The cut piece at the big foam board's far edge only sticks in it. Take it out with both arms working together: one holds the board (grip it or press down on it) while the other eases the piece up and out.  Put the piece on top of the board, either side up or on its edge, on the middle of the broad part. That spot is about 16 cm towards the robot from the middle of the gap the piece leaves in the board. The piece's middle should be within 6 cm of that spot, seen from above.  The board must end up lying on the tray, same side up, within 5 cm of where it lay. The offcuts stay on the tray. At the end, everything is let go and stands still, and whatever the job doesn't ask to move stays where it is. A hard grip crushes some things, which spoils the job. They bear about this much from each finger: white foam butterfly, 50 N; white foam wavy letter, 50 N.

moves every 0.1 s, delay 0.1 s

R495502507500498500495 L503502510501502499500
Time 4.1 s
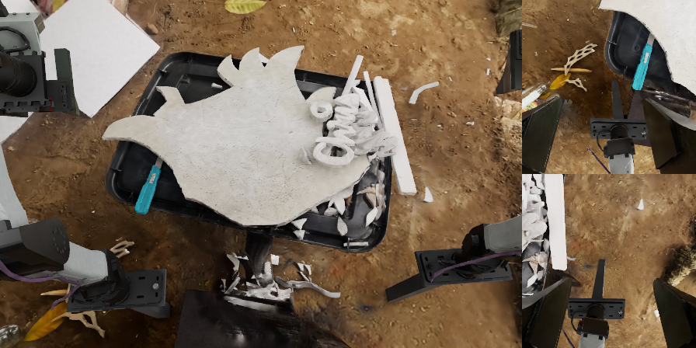C564 R625640369496587550599498510086 L403640351494587549600503508087

R490503514500496500495 L506505520503504497500
R479507527500493500486 L512511540505508494500
R469509538501491500489 L521515556508513491500
R461508544503490500483 L528519565509516489495
R459508544505490501488 L532519567511517488495
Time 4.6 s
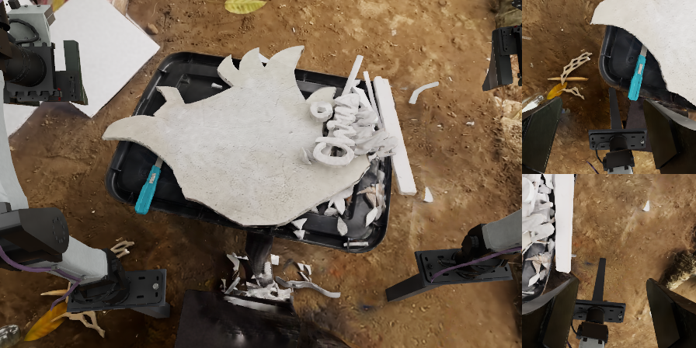C564 R615646379490589545597500524065 L407646366505585552600495498084

R456508542505491501482 L535517565512518488495
R454508541505491501488 L537516564513519488500
R449510539505491501483 L540516561513520488500
R447512536505491501489 L541517558513520488500
R444515531505492501483 L544518554513520488495
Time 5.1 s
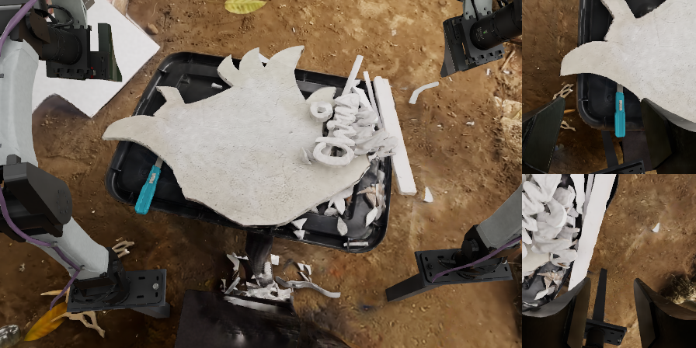C564 R594654392481589542592500540038 L420655388526577557596483478080

R442515529505492501488 L546519552513521488495
R438516526505492501482 L548519548513521488494
R436517524505492501488 L549520546512522488500
R434520519505492502485 L550521540512522488500
R434521515504492502491 L550521537512522488500
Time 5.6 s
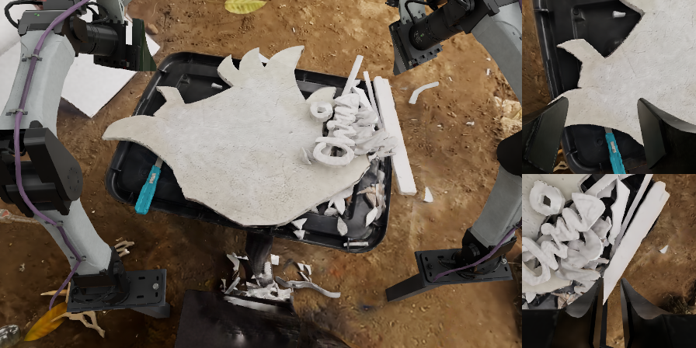C564 R571663398475588540585500553013 L434665403546568556588475459074

R432522510504492502487 L551520532513522488500
R430523507504492502492 L552521529513522488500
R429526501504491502500 L553524524512522487500
R429527497504491502500 L553525521512523487500
R429528493504492503500 L553526516511523487500
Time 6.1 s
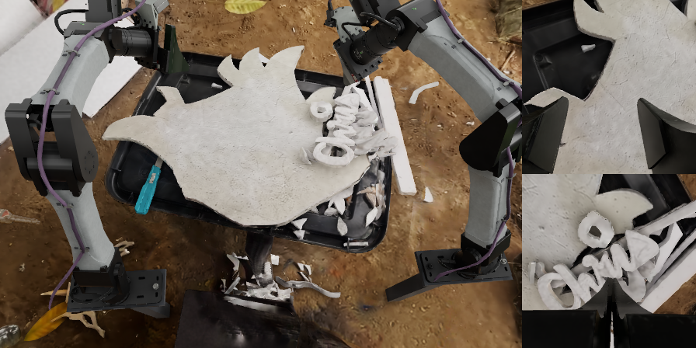C564 R544675397469589535575500566000 L452676413566556550572469438074

R429528490504492503500 L553525512512523487500
R438525489504493503500 L547522506511521488500
R446521490504495503500 L541518503510519490500
R463513495503498503500 L530511501508515492500
R474507500503500503500 L522507500507512493500
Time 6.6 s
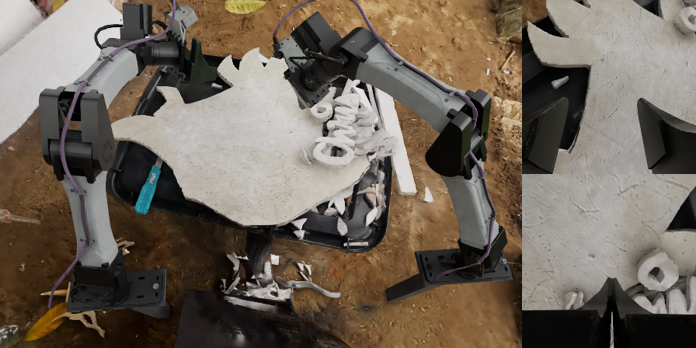C564 R520688389464588530565500576000 L467685416581543539554468423074

R485501504503501503500 L515503499506509495500
R490499506503502502500 L511502498504507496500
R493499506503502502500 L509504497502506497500
R493499506503502501500 L508506496501506498500
R494501505 L508506496501506498500
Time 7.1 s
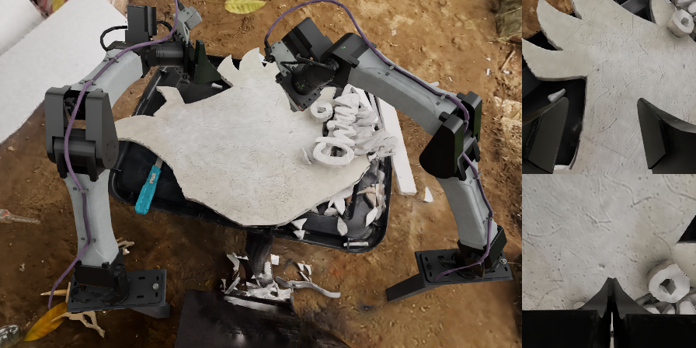C564 R518688389463587532565500576000 L469685417583540538551469420074

R495501504 L508506496501505498500
R495501503 L507506497501504498500
R496500502 L504503498501503499500
R497500501 L502502499
hold
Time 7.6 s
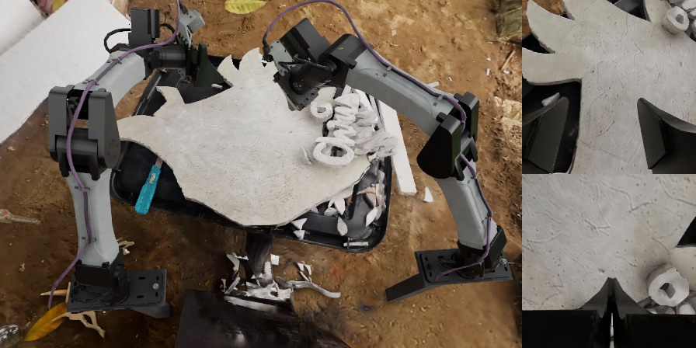C564 R517688390463586534566499575000 L471686416586538535547469417074

hold
hold
hold
R501511500498500499504 L500508500495500499500
R502522501496500497500 L502516499491501499500
R502533501495500495500 L503523499487501499495
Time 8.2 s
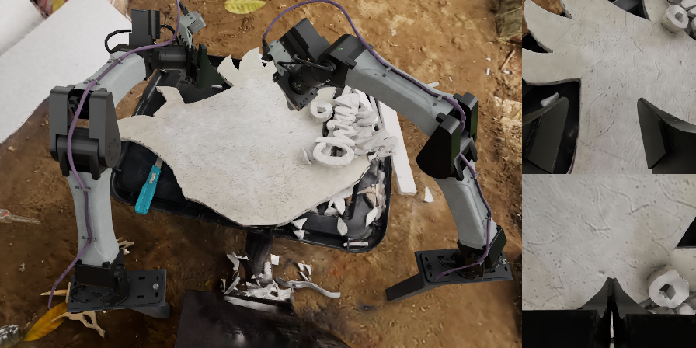C564 R517689391463587534566499575000 L471689416586539533546467418074

R503539500494500494500 L503523498485501499495
R504538501494500494500 L503520495483502498495
R504533502495500495500 L504519493482502498500
R506526500495500496500 L504520491481502498500
R509522496495500495500 L504521489480502498500
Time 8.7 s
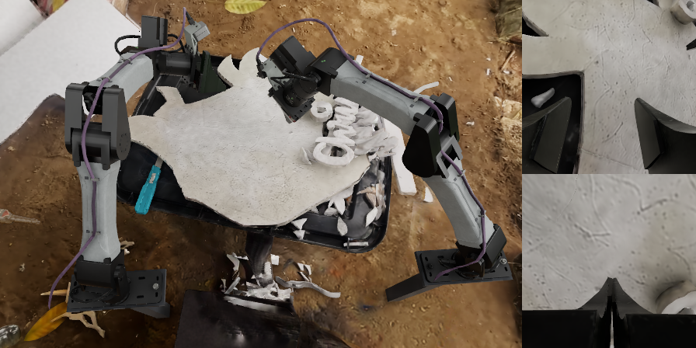C564 R517705390470592527566499575000 L472700417587542525544455422068

R510516494495500496500 L502522490479502498494
R511516493495500495500 L501522492479502497494
R517523489493500493500 L501522490481502497491
R521530485491500491500 L500521487483502498494
R526537481489500489500 L500515484487502499500
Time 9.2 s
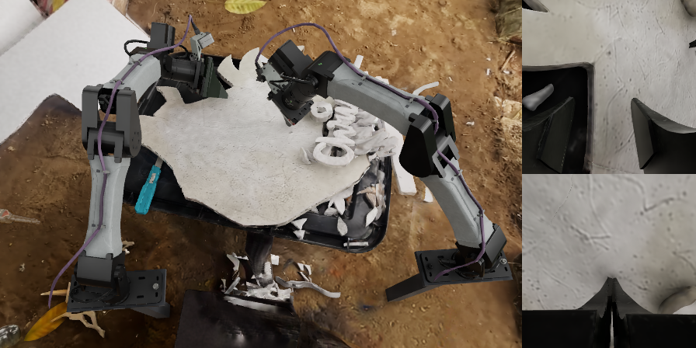C564 R517706390471592527566499575000 L474711417589543515540441430057

R531543476487500486500 L502509484491502499500
R534548473486500485500 L503509481491501500500
R537553471484500483500 L505510478491500501500
R536553472484500483500 L505508477491500502500
R536552472484500482500 L505505477490499503500
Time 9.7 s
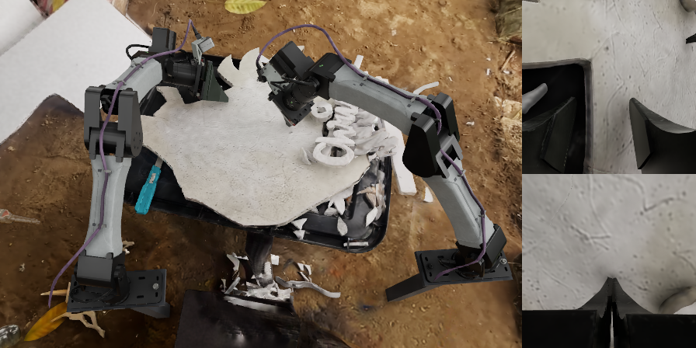C564 R517706390470591528566499575000 L474711415591539514536441428056

R536552471484500482500 L507494481489499504500
R536552472484500482500 L508483485489498504500
R537552472484500482500 L509472487489498504500
R537552472484501482500 L509461489490498505500
R537552472484501482500 L510453490491498504500
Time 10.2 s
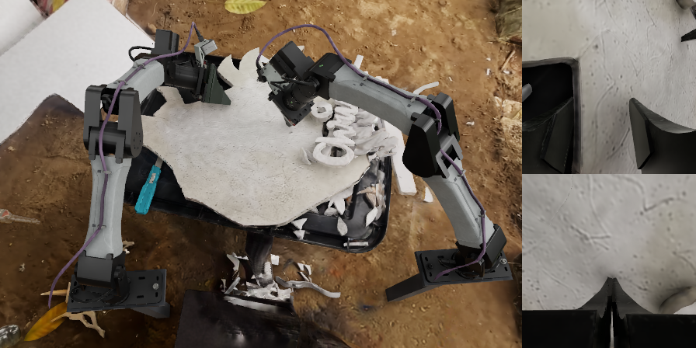C564 R517706390470591528566499575000 L476710414589543512539440430057

R537552472484500483500 L513446490493499501500
R537552472484500482500 L512451489494499499500
R537552472484500482500 L512456488495500499500
R536552472483500482500 L506473488495500498500
R537552472483500482500 L501488489496500498500
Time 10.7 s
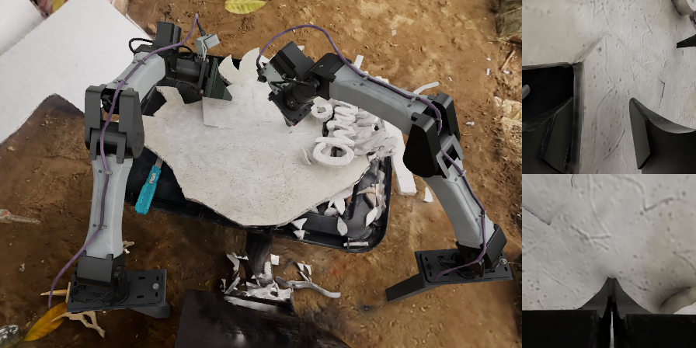C564 R517706390470591528566499575000 L477708414588545513541439432057

R537552472484500482500 L500491489496501498500
R536552471483500482500 L498503488496501498500
R536552472483500482500 L497512488496501498500
R536552472484500482500 L497514487495501498500
R536552472484500482500 L497509490496500499500
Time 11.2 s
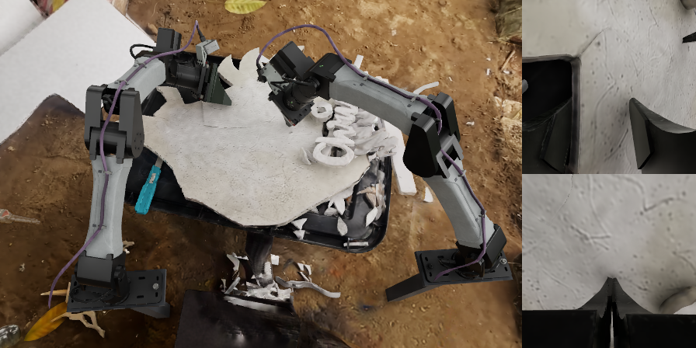C564 R517706390470591528566499575000 L476711413590542512537438431056

R536552472483500482500 L499498491495499501500
R537552472483500482500 L500488492495499503500
R536552472484500482500 L503476492494499504500
R536552471484500482500 L506464493495499504500
R536552472483500482500 L509455493495498502500
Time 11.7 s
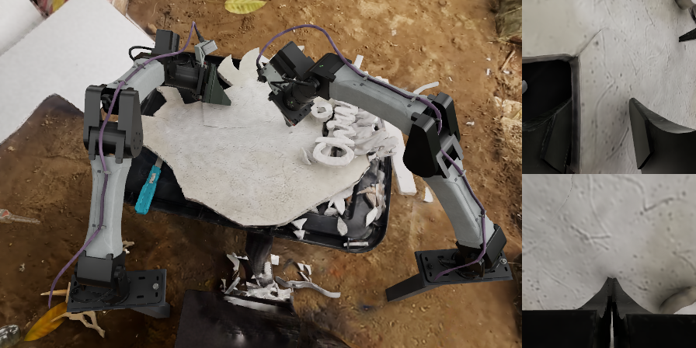C564 R517706390470591528566499575000 L476710413590542511538438431056

R537552472483500482500 L511448492496498500500
R537552472484500482500 L510450490494497496500
R536552472484500482500 L510451488492496493500
R536552472483500482500 L507458487487496488494
R537552472483500482500 L505465488483497484494
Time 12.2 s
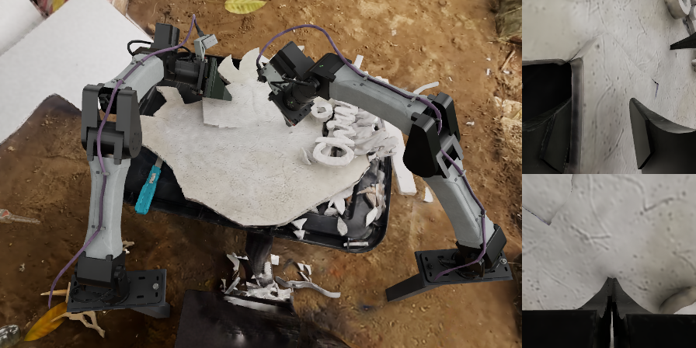C564 R517706390470591528566499575000 L477706413589542515541435436055

R536552472484500482500 L503467488479498481488
R536552471484500482500 L502470488476500480488
R536552472483500482500 L502472488475502479488
R537552472483501482500 L503472490475504479488
R537552472484501482500 L504467492476504480488
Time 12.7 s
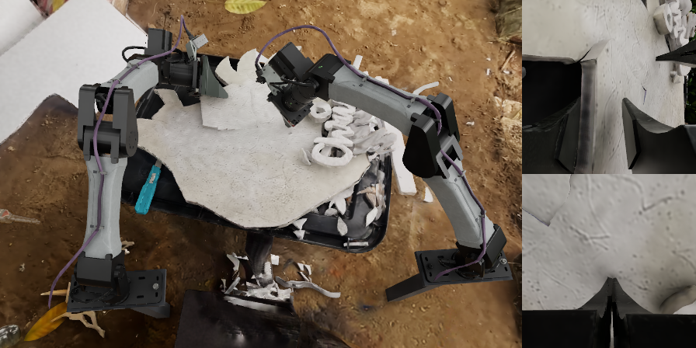C564 R517706389470591528566499575000 L474706413593533514535419453037

R537552472484500482500 L504463492478504482488
R537552473483500482500 L504460491480504484488
R537552473483500482500 L504457492484505484488
R537552473484501482500 L504454492486505484488
R537552473484500482500 L503452493489505484488
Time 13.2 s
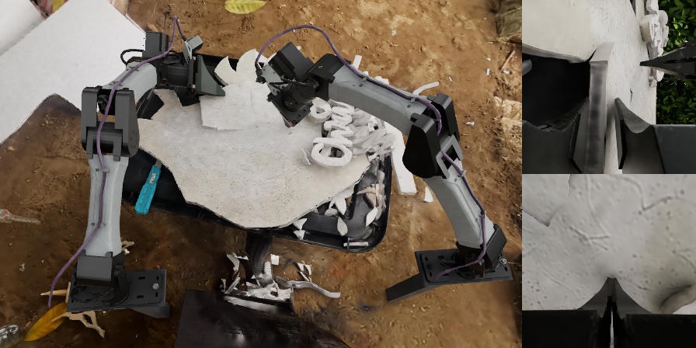C564 R516706389469591528566499575000 L474706414596527511529409470024

R537553473484501482500 L503451494491505485488
R537554473484501482500 L503454493494505486488
R537554473483500482500 L503457493497506488489
R536552473484500482500 L502465494498504492490
R536552473484500483500 L501470495498503495491
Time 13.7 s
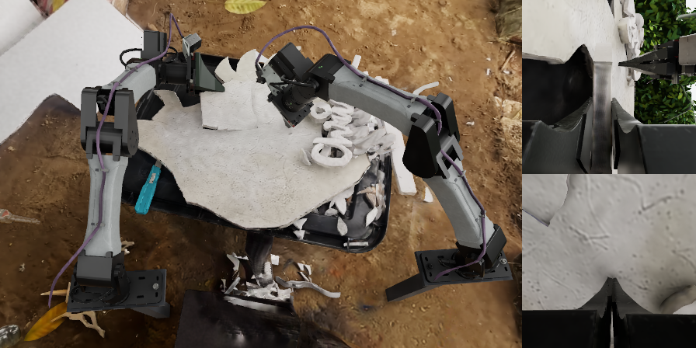C564 R517706389470591527566499575000 L474701414598517508519405475017

R536552474484500483500 L501471495498502496494
R536552473484500482500 L500472495497502496494
R536552473484500482500 L500474495498502497504
R536552473484500483500 L500476495499502497500
R536552473484500483500 L500483496
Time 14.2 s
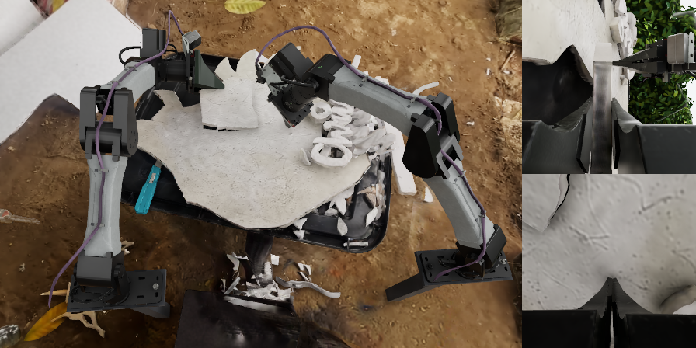C564 R517706389470591528566499575000 L475695413599514505514404476017

R536552473484500482500 L500495499
R536552473484500482500 L499506501498498502500
R536552474484500482500 L500512502498498503500
R536552473484500483500 L499512502498498503500
R536552473484500483500 L500510503499498503500
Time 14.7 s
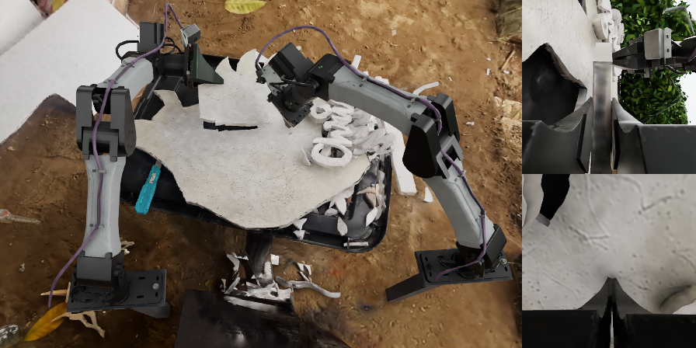C564 R517706389470591528566499575000 L475691411599512504512403478017

R536552473484500482500 L500510504501498502500
R536552473484500482500 L500509505502498502500
R536552473484500483500 L500508504503499502500
R536552473484500483500 L500507504
R536552473484500482500 L500506503
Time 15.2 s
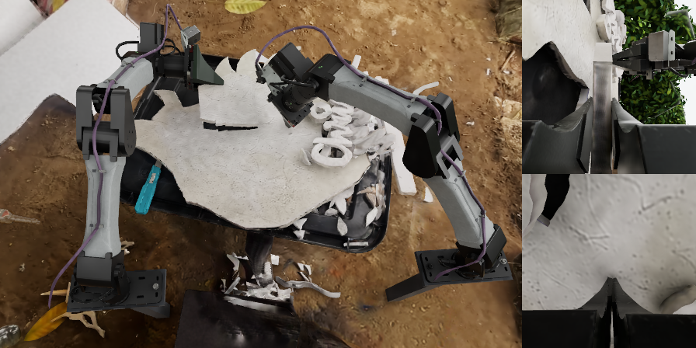C564 R517706389470591528566499575000 L474692412599514506515404477017

R536552473484500482500 L500504502
R536552473484500483500 L500504501
R536552473484500483500 L500505500
R536552473484500482500 L500505499
R536552473484500482500 L500504499
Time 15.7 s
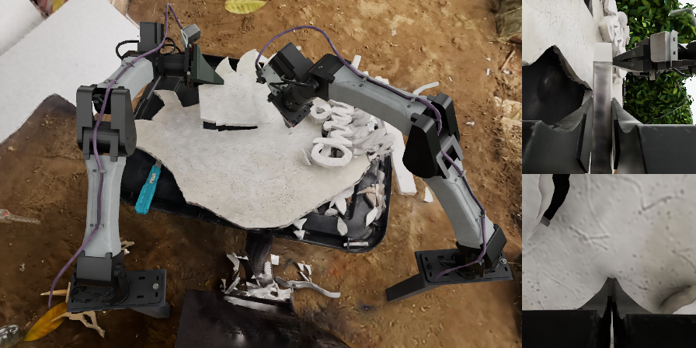C564 R517706389470591528566499575000 L474693413599514506515404476017

R536552473484500483500
R536552473484500483500
R536552473484500482500
R536552473484500482500
R536552473484500483500 L501497490500498499500
R536552473484500483500 L502496479499496499500
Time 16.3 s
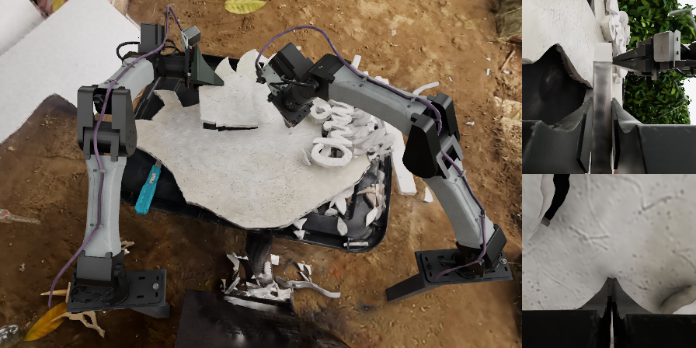C564 R517706389470591528566499575000 L474695412599514506515404477017

R536552473484500482500 L504490459500491499500
R536552473484500482500 L507472452508488500500
R536552473484500483500 L510467450515485501500
R536552473484500482500 L511468453517484500500
R536552473484500482500 L510476457516483499500
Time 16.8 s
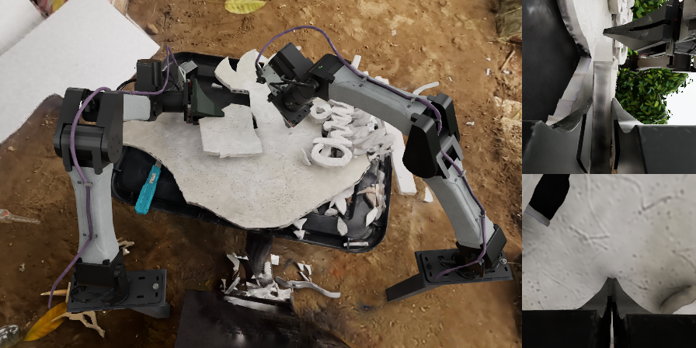C564 R517706389470591528566499575000 L476698384597517516519402492017

R536552474484500483500 L507482459515483498500
R536552473484500482500 L506488468514484499500
R536552473484500482500 L506492473513486499500
R536552473484500483500 L505494485512490499500
R536552473484500483500 L503495492511493500500
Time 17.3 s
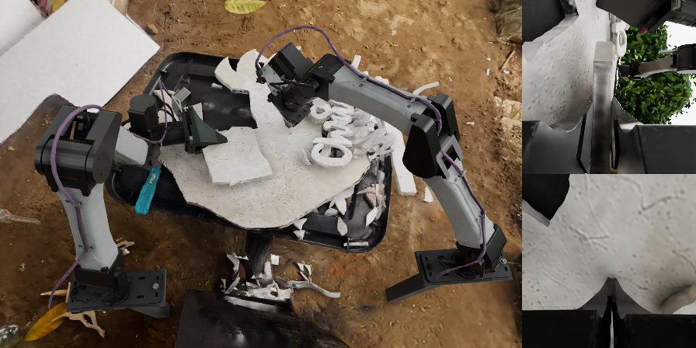C564 R517706389470591528566499575000 L478698370595515529518402491017

R536552473484500482500 L502495498510495501500
R536552473484500482500 L501496499508495501500
R536552474484500483500 L500496500507495501500
R536552473484500483500 L500497500506495501500
R536552473484500482500 L500497500506496501500
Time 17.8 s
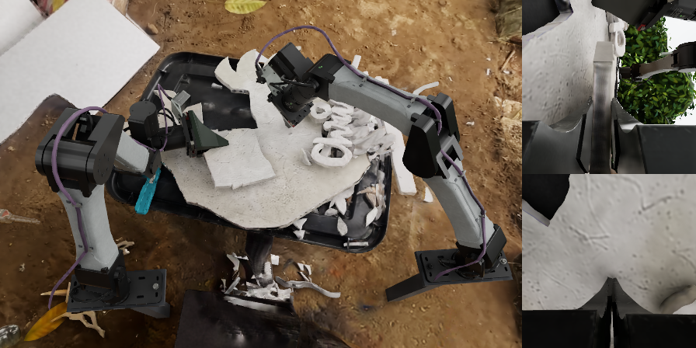C564 R517706389470591528566499575000 L479697370594513530518402487017

R536552473484500482500 L500497500506496501500
R536552473484500483500 L500497501505496501500
R536552473484500482500 L500497502504497501500
R536552473484500482500 L501498501507498505514
R536552473484500483500 L501499501510500509513
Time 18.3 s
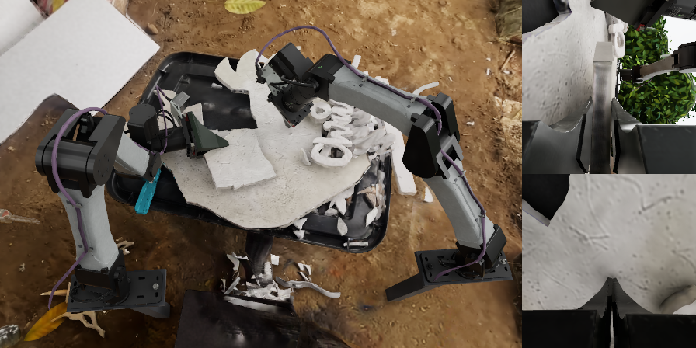C564 R517706389470591528566499575000 L479698369593513534520403484020

R536552474484500483500 L502499498512502513522
R536552473484500482500 L502497496513504515513
R536552473484500482500 L502500495513505516518
R536552473484500483500 L502503496512505517510
R536552473484500483500 L501505498511505517512
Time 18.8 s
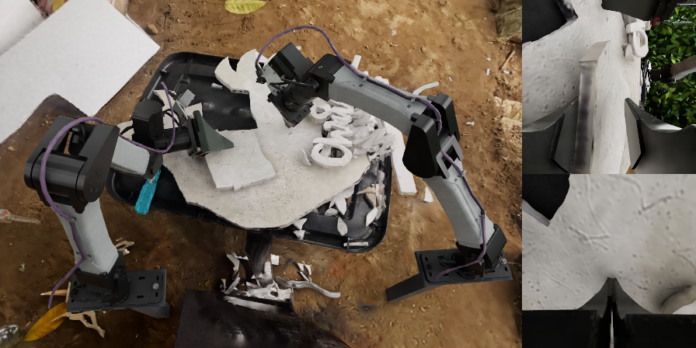C564 R517706389470591528566499575000 L481700368589527536540415465053

R536552473484500482500 L500502500511504516507
R530539479487500486500 L496503503510503515509
R523527485490500490500 L491506506508501514505
R517515490493500493500 L485505512506500512505
R511503496497500497500 L481505516504498510500
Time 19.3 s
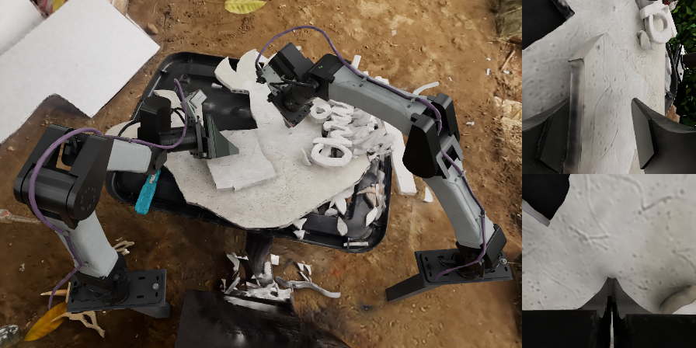C564 R517706389470591528566499575000 L482700368587535535549429449062

R512489495498500499500 L477503518502496508500
R514475493499500500500 L475501518500495505500
R515468492 L478499514498496503500
R518449490503500504500 L480483513498496500500
R520431487506500508500 L482468512498496498500
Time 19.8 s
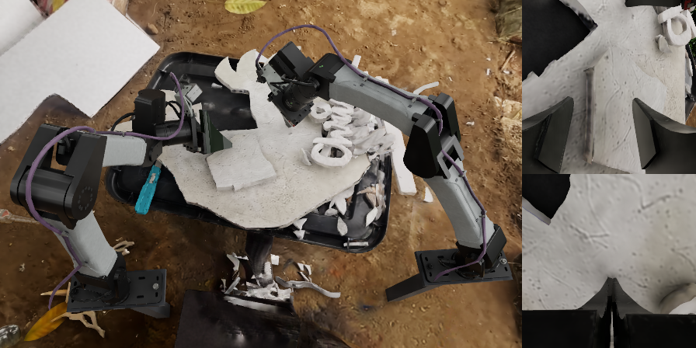C564 R519702388470591528566499575000 L475700373583539541556435448063

R524421484508500510500 L484448511500495497500
R522419486510500512500 L488430511503496496500
R522436486508500510500 L492429509504498496500
R522456485505500506500 L493439506502498496500
R517476490502500503500 L494464501498499496500
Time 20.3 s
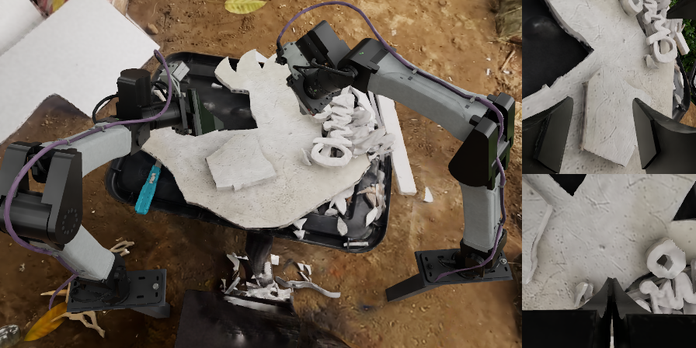C564 R525680382460584536566499575000 L472681378581535548558439446064

R512486494 L495481498496500497500
R509490497 L496487498496500496500
R509490497 L497485500498500496500
R509490497 L497483502499500496500
R509490497 L497483501499500496500
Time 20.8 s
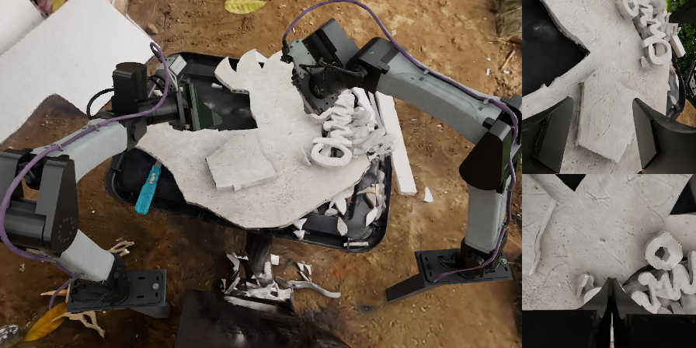C564 R526679381461585536566499575000 L471681377579538548560438449064

R507488498 L498483501499501496500
R504488500 L501485499500501496500
R503492500 L503489497500502496500
L503495496499502497500
R500503499 L502499498
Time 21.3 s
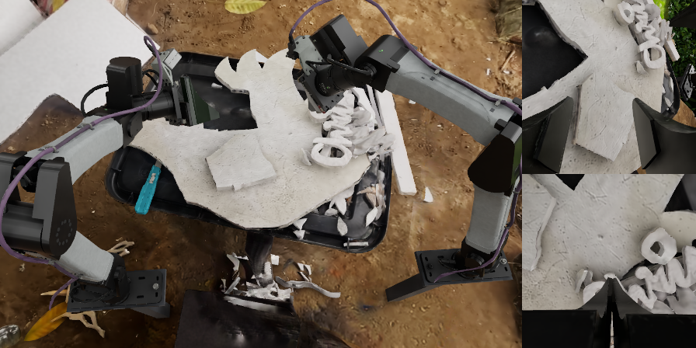C564 R528675381459583538567499575000 L470677377581535547558436449064

R500504499
R500504499
R500504499
R500503499
R500503499
R500503500
R500502500
R500502500
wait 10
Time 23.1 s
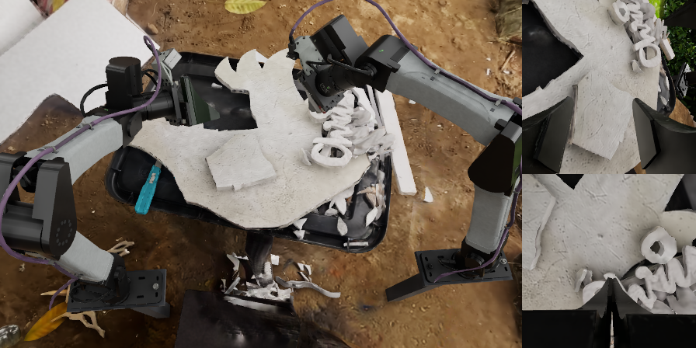C564 R528676381459583537566499575000 L471676377581534547557436448064

hold
hold
hold
hold
hold
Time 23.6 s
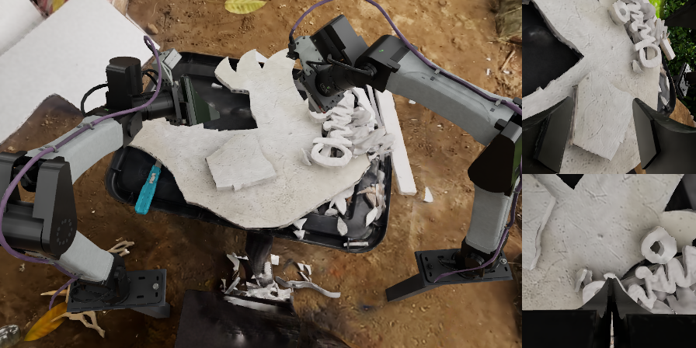C564 R528676381459583537566499575000 L471676377581534547557436448064

done
